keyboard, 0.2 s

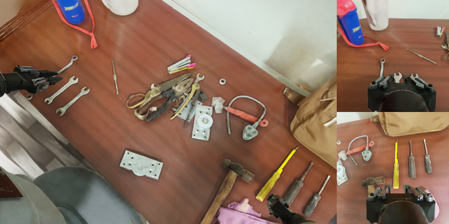R 263 658 42, 11 90 41, 73 20 -65, 32. L -340 681 408, 48 70 54, 74 0 -67, 23. Camera 751, 0 92 39, 100 0 0

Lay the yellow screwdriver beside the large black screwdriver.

esc
